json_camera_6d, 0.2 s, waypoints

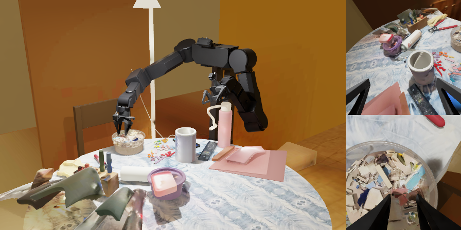R -268 95 1841, -11 99 7, -94 -12 31, 39. L 187 -68 1726, -62 60 -51, -61 5 79, 99. Camera 811, 0 -94 -34
{"right": {"position": [-0.268, 0.095, 1.841], "rotation": [-0.320, 0.033, -0.947, -0.941, -0.123, 0.314], "gripper": 0.039}, "left": {"position": [0.187, -0.068, 1.726], "rotation": [-0.501, -0.796, -0.338, -0.608, 0.046, 0.793], "gripper": 0.099}}

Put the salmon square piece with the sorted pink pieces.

{"right": {"position": [-0.265, 0.103, 1.845], "rotation": [-0.323, 0.044, -0.945, -0.941, -0.117, 0.317], "gripper": 0.039}, "left": {"position": [0.187, -0.068, 1.726], "rotation": [-0.501, -0.796, -0.339, -0.608, 0.046, 0.793], "gripper": 0.099}}
